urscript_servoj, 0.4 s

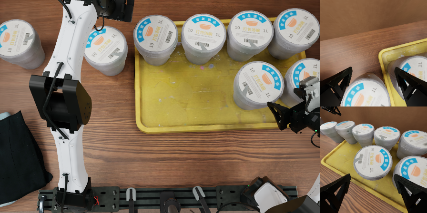R joints -44 67 48 -49 -52 -59, 260 -320 193, 72 41 -57, 45 -89 -7, 93. L joints -10 133 132 -58 5 3, 561 153 186, 50 -15 -85, -23 -97 4, 94. Camera 19 16 897, 30 1 -95, -1 -100 -1
servoj([-0.7684, 1.1729, 0.8413, -0.8605, -0.9064, -1.0270]) # right
rq_move(1) # right
servoj([-0.1676, 2.3206, 2.2981, -1.0120, 0.0790, 0.0528]) # left
rq_move(0) # left

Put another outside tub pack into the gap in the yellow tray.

rq_move(0) # right
servoj([-0.1404, 2.3467, 2.2887, -0.9925, 0.0259, 0.0373]) # left
rq_move(1) # left
